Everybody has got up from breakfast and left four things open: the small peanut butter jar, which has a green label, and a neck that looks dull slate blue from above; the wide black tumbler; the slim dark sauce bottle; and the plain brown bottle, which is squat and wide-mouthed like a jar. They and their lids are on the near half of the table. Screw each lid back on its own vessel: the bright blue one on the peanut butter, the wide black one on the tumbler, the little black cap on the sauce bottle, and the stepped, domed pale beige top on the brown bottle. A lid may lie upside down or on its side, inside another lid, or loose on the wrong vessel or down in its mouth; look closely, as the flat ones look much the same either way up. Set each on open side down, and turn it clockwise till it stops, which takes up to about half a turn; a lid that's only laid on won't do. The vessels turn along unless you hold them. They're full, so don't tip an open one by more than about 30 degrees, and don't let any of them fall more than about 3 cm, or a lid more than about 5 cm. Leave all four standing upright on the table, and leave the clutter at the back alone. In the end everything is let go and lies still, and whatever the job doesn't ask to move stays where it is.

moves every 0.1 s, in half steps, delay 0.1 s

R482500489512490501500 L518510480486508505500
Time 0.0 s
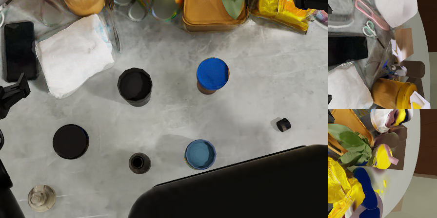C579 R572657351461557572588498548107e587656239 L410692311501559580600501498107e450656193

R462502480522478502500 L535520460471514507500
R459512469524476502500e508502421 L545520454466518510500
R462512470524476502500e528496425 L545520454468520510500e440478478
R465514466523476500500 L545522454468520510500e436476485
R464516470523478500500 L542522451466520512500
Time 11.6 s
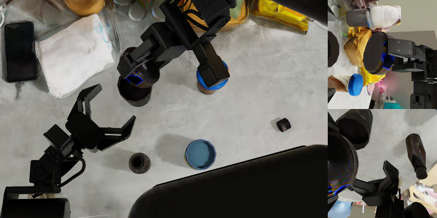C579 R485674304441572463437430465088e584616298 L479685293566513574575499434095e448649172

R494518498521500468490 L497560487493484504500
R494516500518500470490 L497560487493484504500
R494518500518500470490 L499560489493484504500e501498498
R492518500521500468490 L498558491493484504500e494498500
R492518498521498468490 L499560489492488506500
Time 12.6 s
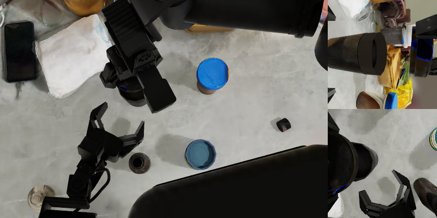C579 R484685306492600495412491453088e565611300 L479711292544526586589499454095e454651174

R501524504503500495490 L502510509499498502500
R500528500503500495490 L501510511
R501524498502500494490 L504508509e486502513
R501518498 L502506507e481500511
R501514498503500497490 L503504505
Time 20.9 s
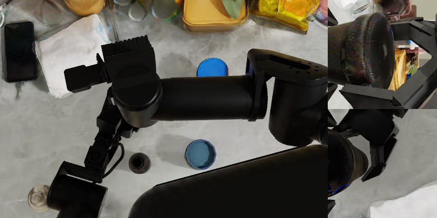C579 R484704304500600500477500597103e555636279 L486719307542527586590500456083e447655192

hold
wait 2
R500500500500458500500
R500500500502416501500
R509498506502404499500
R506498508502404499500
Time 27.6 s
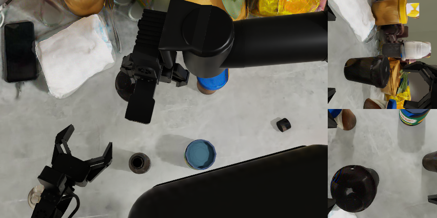C579 R497689305500600500403500523098e581618297 L461707278539526588591500459094e429639167

R519500505500486500500 L501512455
R526498503500478500500 L519508443500496500500
R533498509502476501500 L527516428498494499500e533488459
R521498506500486500500 L516514453e526494472
R524498504501486498500 L525510461496494499500
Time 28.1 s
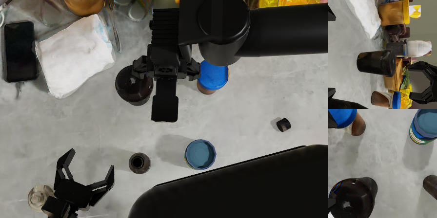C579 R503688306500600500400500505098e586615298 L461709264537526589593501462094e432635161

R526498503500478500500 L540506459
R531500508500478500500 L555508448499496498500
R523500508501486498500 L534508465
R523500506502486499500 L540510471498496499500
R528498503500480500500 L553508472
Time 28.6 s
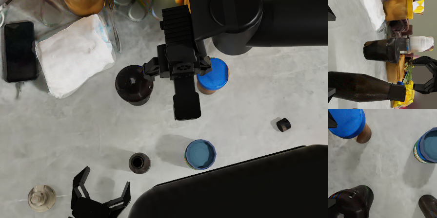C579 R509688307500600500401500488098e590611299 L471711254533527590594500466094e439634155

R531498506500478500500 L567508466499496498500
R521498507500486500500 L541506476
R523500506501486498500 L546506483
R528500505500478500500 L559506488500496500500
R531500508502476501500 L574506486e556506490
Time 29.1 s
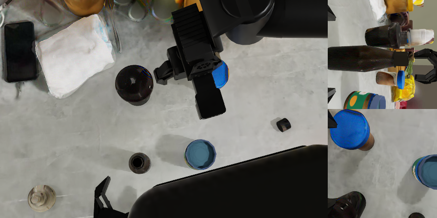C579 R515688307500600500405500470098e593608299 L484712249531527591595501468094e447635152

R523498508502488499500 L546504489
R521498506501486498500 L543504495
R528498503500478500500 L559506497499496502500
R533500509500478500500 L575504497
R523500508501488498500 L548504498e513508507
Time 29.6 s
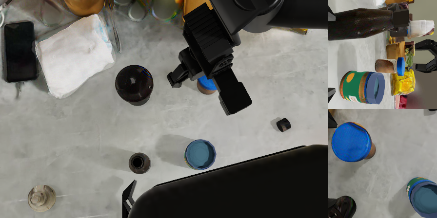C579 R521688308500600500412500453098e596605300 L500712247529526592595501470094e458637151

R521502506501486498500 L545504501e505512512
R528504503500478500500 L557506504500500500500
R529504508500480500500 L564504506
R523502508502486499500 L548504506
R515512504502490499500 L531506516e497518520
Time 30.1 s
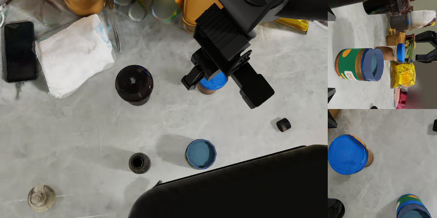C579 R527689309500600500421500439098e597603300 L514713247528527592596500471094e464639154

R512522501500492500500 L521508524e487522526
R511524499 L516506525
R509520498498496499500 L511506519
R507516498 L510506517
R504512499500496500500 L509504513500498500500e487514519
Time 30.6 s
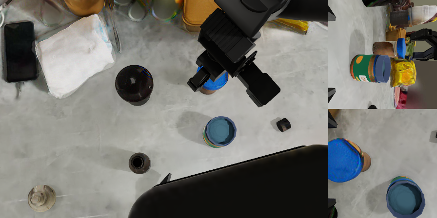C579 R529693310500600501424500435098e598604300 L519714252528527592596500471094e464643158

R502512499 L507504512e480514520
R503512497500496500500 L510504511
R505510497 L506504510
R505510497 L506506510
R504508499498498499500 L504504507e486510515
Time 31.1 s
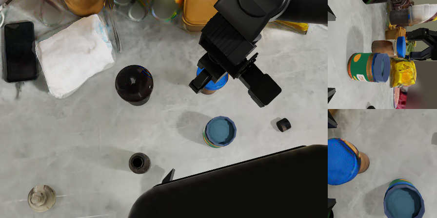C579 R530695310500600501426500433098e597605300 L521715254527526592596500472094e462645161

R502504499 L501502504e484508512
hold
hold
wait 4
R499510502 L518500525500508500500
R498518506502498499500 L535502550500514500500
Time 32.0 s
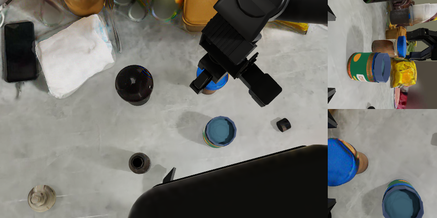C579 R530696310500600500427500432098e597605300 L522716255528527592595500470094e461647163

R499518504 L533496558502512499500
R499514498 L535496557501514498500
R501512498 L540498560500518500500e489524551
R501510498 L535494557502514499500e488524555
R500506500498500499460 L519492532504508501500
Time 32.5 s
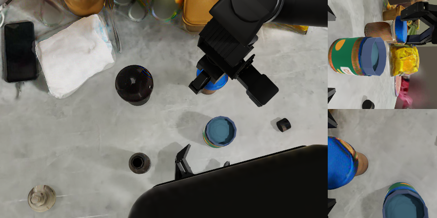C579 R530700311501600501427501431098e595607300 L530717267540528587591499459094e461651171

R500502500498500499460 L504500509
R501500498500500500460
R501500498500500500460
R502500501500502500460
R502502501500502500460
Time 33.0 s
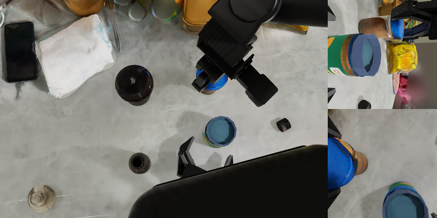C579 R530700311501600501427501431074e595607300 L533716271543527586590500456094e460653175

R502494501
R500486500
R499468502500490500490
R499454502502482501490
R496444501501472502490 Le484504514
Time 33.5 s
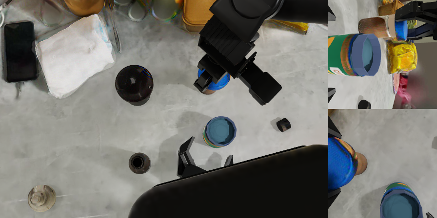C579 R531696310501600500430501428074e595605300 L533716271543527586590500456094e460653175

R497440495499464502490 Le481504516
R497454487502462501490
R494472476502462501490
R495488462500460500490
R496496458499460502490
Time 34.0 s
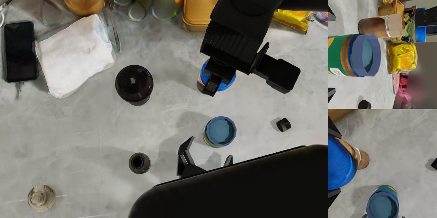C579 R531686306501600501457501410074e594599302 L533716271543527586590500456094e458653177

R498502452499462502490 Le484504512
R498504450500462500490 Le484504514
R497506448498460499490
R497506450498460501490
R499504448499460502490e483482508
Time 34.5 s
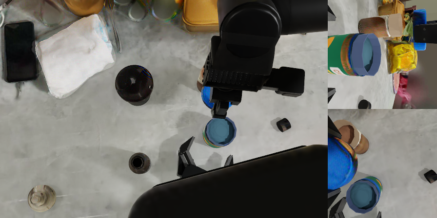C579 R531687295501600501492501400074e592601302 L533716271543527586590500456094e457653178

R499504448500460500490e479470511
R501502455501460498490
R502504453500460500490 Le489502512
R500510451500460500490 Le486502513
R501512449498462499490e466474510
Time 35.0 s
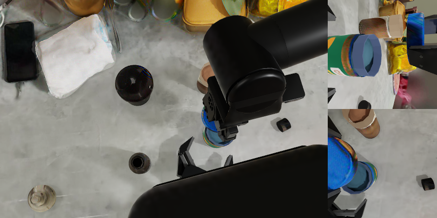C579 R531689283500600502527502404074e588599304 L533716271542527586590500456094e456654179

R501508465498476499490e470460513
R504512491502488499490
R502522494500492500490
R501524488498492499490
R501520488e481488503
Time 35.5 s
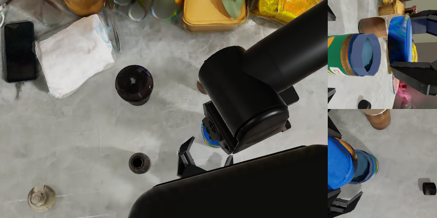C579 R531693277500600501543501410074e583596305 L533716271543527586590500456094e455654180

R501516490500496500490e478482505
R502512501 Le491502510
R501510498500496500490 Le491502512
R499512496
R500512494500496500490
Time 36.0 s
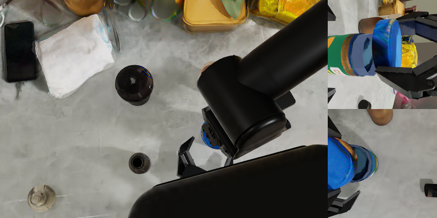C579 R531697276500600501545501411074e580595305 L533716271543527586590500456094e454654181

R500510494e487496501
R499504496e491492502
hold
hold
hold
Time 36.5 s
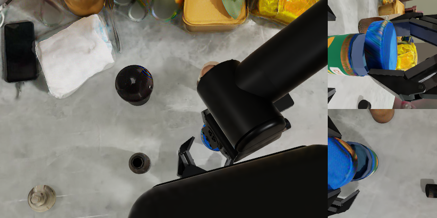C579 R531698275500600501547501412074e578594305 L533716271543527586590500456094e454654181

hold
R501502502 L503502503
R505502503 L504502507
R507502504 L506504510
R507500504 L506504510
R505500503 L506504510
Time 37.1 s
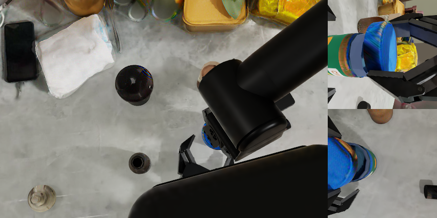C579 R532699276500600501547501412074e579594305 L533716272542527586590500456094e454654182

R505502503 L506504510
R507502504 L506504510
R507502504 L507504512e501506519
R507502504 L507504512e499506520
R505502503 L508502510
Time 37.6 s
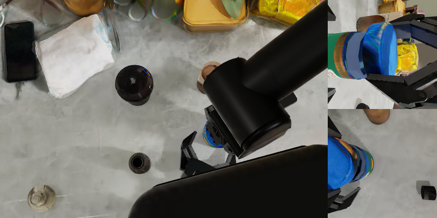C579 R533699277500600501547501412074e580594305 L534717275542527586590500456094e455655185

R505504503 L506504510
R504504501 L506504510
R504506501 L506504510
R502506501 L506504510
R504508501 L506504510
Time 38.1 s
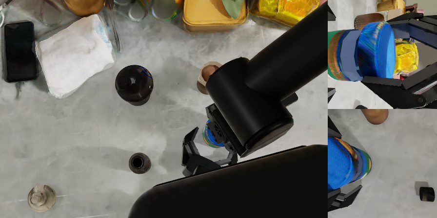C579 R534700278500600501547501412074e581594305 L536718277542527586590500456094e456656188

R502508499 L506504510e501504521
R502508499 L507504512e500504523
R501508498 L507502512
R501510498 L504502509
R501512498 L505502505
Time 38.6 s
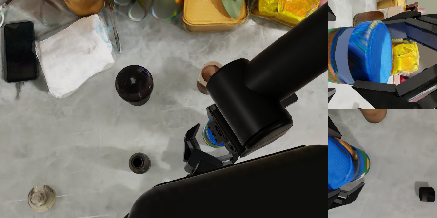C579 R535702278500600501547501412074e581595305 L537719280542527586590500456094e457657191

R501512498 L503500503501500498460
R501512498 L504500501501500498460
R501514498 L502500501500500500460
R501514498 L502500501500500500460e491500512
R501512498 L502500501500500500460e490502514
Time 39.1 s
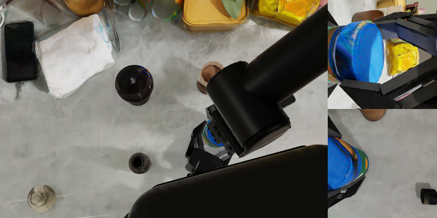C579 R535705278500600501547501412074e581596305 L537719280542527587590499456071e457657192

R499512498 L502500501500502500460
R499508498
R499504498
R500500500
hold
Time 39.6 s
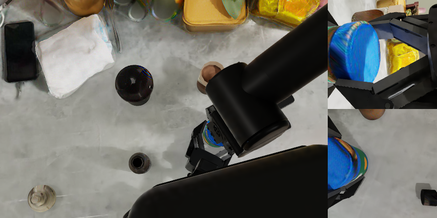C579 R535706278500600501547501412074e581597305 L537719281543527586590499456071e457657193

hold
hold
hold
R500500500500524500490
R500502500500546500490
R498506499499554502490
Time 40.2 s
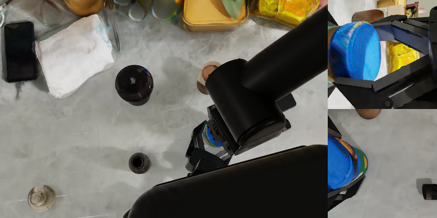C579 R535706278501600501536501407074e582599304 L537719281543527586590499456071e456657193

R498508499499556502490
R500512500499556502490
R500510500500556500490
R500504500500556500490
R500500500499556502490
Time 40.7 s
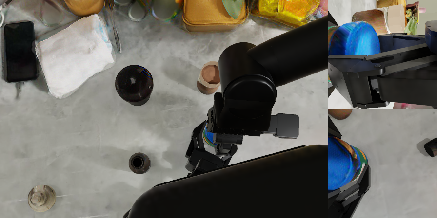C579 R535707278501600502486502401074e591607301 L537719280543527586590499456071e456657193

R500502500499554502490
R500506500499554502490
R501508498499556502490
R501510498499556502490
R501506498500554500490
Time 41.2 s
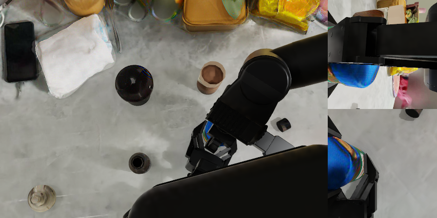C579 R535707278501600501440501420074e600611296 L537719281543527586590499456071e456657193

R502500499500554500490
R500500500500500500490
R500500500500500500490
R499500502500514500490
R500500500500508500490
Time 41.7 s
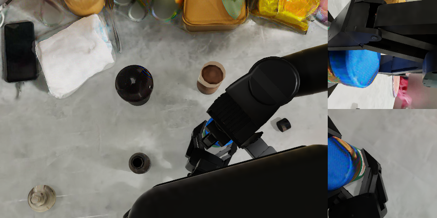C579 R535707278502600501423502436074e605613293 L537719281543527586590499456071e456657193

hold
hold
R500500500500520500490
R500504500499540502490
R500500500500500500490
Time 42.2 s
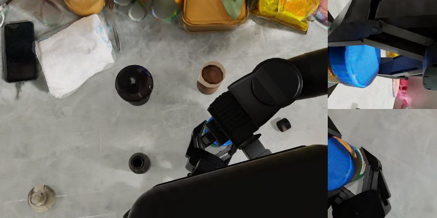C579 R535707278502600501416502445074e606614292 L537719281543527586590499456071e456657193

R500500500500500500490
R499500502500510500490
R500500500500506500490
hold
hold
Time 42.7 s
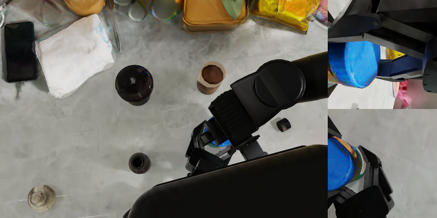C579 R535707278502600501414502449074e607615291 L537719281543527586590499456071e456657193

R500500500500500500525 L500500500500500500526
R500498500500500500525 L499498498500500500526
R502470501500516500521 L486492474500500500522
R502440501499532502507 L476484450500500500507
R508442502497536503500 L469484434
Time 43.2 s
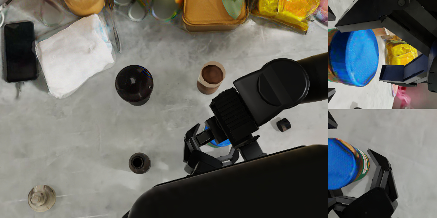C579 R535703278502600501410502456097e610614291 L536717278543526587590499456095e453656191

R516456502495534503500 L468480434
R526474503493532502500 L463466451489504501460
R532486502493532504500 L461452465481506501460
R524494502495522503500 L471454484490504499467
R525502500493518502500 L476452496488504499486
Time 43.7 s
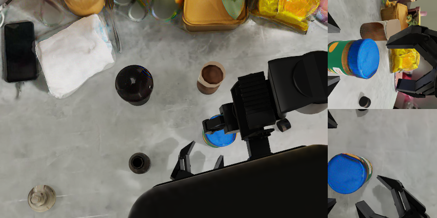C579 R540695279499600496401499483098e620610286 L528711266544533583589497454066e440650182

R528506503490522506500 L472444503479506501495
R534506505491522504500 L473436509482506499500
R533506507493522502460 L472436511483506502500
R531508506491522504460 L469432515481508501500
R532508504491522504465 L470428519483508502500
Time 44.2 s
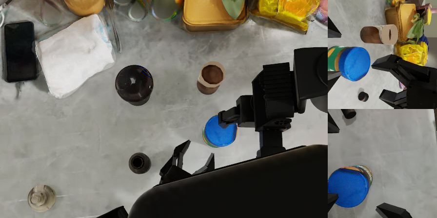C579 R547696280494599490400495502088e628607280 L522699265548548573586489450052e426643181

R535508507493524502484 L465432516483506504500e466478512
R536508505491524502494 L460432510482506506500e468478512
R534508505491522504500 L459436508484504506500
R533508507491522504500 L452444502485504509500
R538508506491524504500 L443450496485504511500
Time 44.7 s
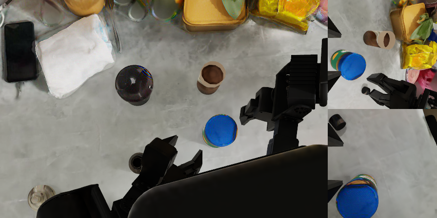C579 R555698281487598482404492525053e635603273 L513682265551565557583480448052e416637186

R533508507493522502500 L447456497487504511500
R536508505491522502500 L444466492488504515500
R535508507491526504500 L436474483487504519500
R533508507493522502500 L443480487491502518500
R536508505491524504500 L443486487491502520500
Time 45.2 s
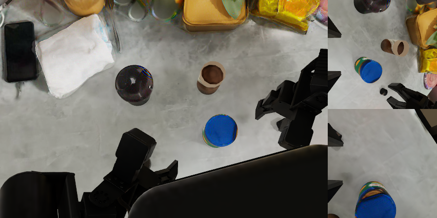C579 R563700283480596479411492545053e640599268 L501675260545578544583481448052e409632191

R540508506488528505500 L438492476484504523500
R533508507493520502500 L451494491491502518500
R534508505493522502500 L449496497489500518500
R540510504488530505500 L441498487479502524500
R554512508486534505500 L433498497478502527500e481476557
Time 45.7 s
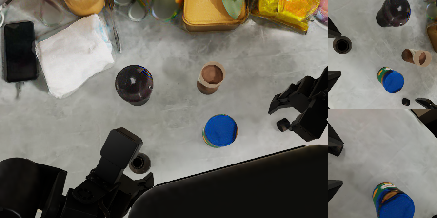C579 R571702284470592476425493565053e643596263 L486673253530591529585488448052e404626199

R552512507486534505500 L437496502481502526500
R548516504486532505500 L443498506481500526500
R543518503489528503500 L449498505480500522500
R531514502493520502500 L467498508488500515500e482460545
R513518497496512501500 L475498508493502511500e484458537
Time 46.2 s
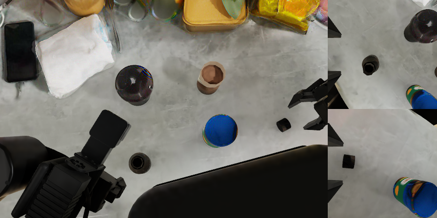C579 R582705286459588476446498584053e645594259 L473673251511599509586495449052e400620211

R502522494496508501500 L474496506493502511500
R496522493 L480496507494500509500
R497518495498504501500 L486498505496500507500
R497514495 L488498505497500505500
R497514495 L487498503497500505500
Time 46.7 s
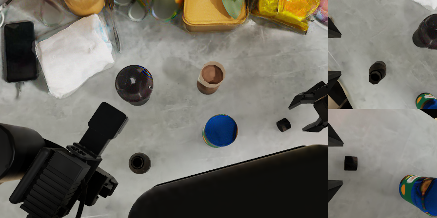C579 R583710286457587476452500588053e644596260 L468672251504600503585498448052e398614218

R495512495498502501500 L486498505497498505500e492472516
R497512495 L489498503497498505500e493472519
R497512495499504502500 L486498505498500506500
R497508497e502508494 L491498504
R499502496 L495498503
